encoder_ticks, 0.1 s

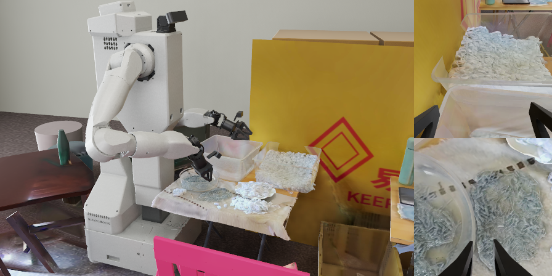R joints -19 -60 66 123 -60 -47 -19, 342 -123 79, 26 35 -90, 74 -67 -5, 20. L joints -32 4 3 -127 4 27 -1, 441 247 181, 93 1 -37, 0 -100 -1, 89. Camera 893 -1730 902, -31 89 -34, 94 33 0
1833,1368,2797,3453,1364,1508,1833,20,1687,2091,2083,608,2094,2350,2042,89

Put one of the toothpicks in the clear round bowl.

1770,1339,2848,3453,1465,1477,1965,19,1687,2091,2083,608,2094,2350,2042,89
